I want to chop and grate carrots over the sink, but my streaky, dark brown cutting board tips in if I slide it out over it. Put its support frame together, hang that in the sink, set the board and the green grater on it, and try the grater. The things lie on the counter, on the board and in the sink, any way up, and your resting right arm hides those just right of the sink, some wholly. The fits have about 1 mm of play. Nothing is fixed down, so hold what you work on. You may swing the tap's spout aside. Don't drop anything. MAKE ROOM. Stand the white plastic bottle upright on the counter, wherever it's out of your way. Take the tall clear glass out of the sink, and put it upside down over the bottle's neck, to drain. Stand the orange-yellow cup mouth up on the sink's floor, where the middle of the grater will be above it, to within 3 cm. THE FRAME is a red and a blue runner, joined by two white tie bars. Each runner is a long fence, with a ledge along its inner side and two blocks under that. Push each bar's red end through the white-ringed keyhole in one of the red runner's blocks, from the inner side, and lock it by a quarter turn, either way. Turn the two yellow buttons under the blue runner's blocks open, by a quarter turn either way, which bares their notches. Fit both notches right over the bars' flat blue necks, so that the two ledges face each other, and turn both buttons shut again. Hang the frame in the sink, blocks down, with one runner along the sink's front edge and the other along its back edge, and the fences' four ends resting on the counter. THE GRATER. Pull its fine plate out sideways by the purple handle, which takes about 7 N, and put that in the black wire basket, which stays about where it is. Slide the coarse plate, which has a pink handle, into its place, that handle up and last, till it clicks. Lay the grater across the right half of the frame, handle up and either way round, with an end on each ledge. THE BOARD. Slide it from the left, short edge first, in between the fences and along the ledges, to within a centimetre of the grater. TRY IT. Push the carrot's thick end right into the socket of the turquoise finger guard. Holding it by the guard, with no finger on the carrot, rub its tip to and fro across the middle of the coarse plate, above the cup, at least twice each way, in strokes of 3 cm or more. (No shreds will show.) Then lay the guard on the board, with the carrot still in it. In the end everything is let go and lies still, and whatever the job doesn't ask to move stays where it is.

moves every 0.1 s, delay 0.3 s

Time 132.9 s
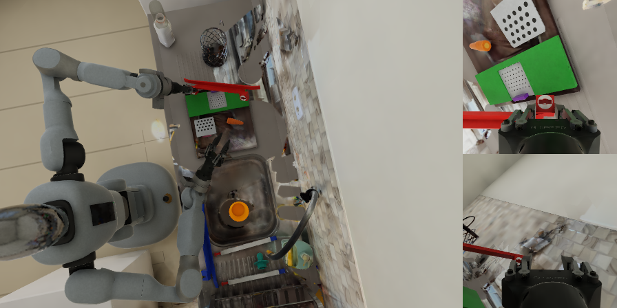C585 R496806296547463580555441441053e461795154 L461845354551584520415546526032e334780357

L507495484508509489490e484500494
L505496489506507492490
L503497492505504494490
Re498506497 L504496494505504494490
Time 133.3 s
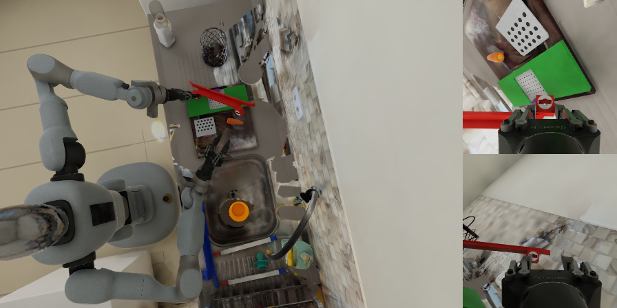C585 R496806296547463580555441441053e461795154 L465843348568570522429555544032e325785354

Re498507497 L504498493504504495490
L503498494503504495490
L503497495502503496490
L502499496502502497490
